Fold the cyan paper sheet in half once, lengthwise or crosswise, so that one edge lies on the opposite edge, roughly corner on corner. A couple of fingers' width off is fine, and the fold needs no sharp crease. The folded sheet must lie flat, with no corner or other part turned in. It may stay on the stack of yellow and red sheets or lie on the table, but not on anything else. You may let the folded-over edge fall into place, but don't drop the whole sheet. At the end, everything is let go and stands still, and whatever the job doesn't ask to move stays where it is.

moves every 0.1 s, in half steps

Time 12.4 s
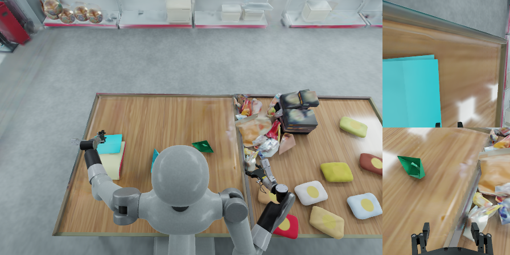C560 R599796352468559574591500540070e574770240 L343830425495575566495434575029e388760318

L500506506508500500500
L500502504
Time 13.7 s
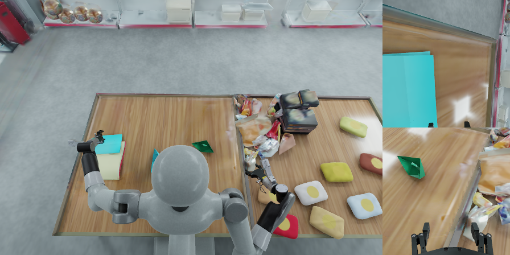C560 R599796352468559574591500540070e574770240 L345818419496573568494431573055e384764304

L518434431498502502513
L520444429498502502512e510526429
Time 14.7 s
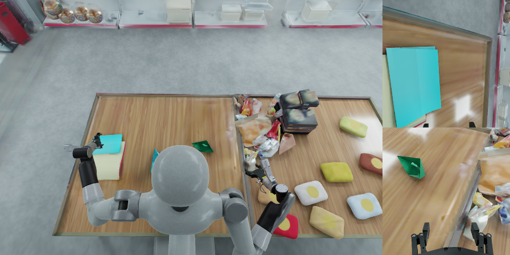C560 R599796352468559574591500540070e574770240 L350807405495573568495432573069e385769290

hold
hold
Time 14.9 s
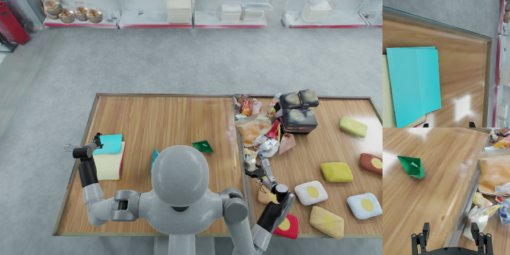C560 R599796352468559574591500540070e574770240 L350807405495573568495432573069e385769290

hold
hold
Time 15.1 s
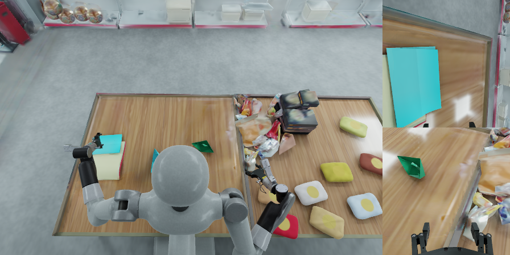C560 R599796352468559574591500540070e574770240 L350807405495573568495432573069e385769290

hold
hold
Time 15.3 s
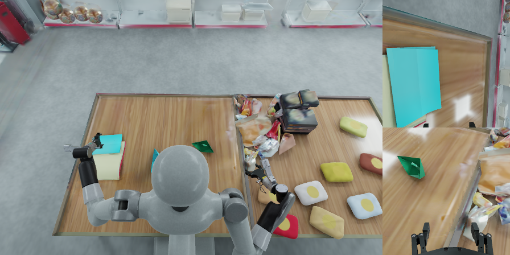C560 R599796352468559574591500540070e574770240 L350807405495573568495432573069e385769290

done
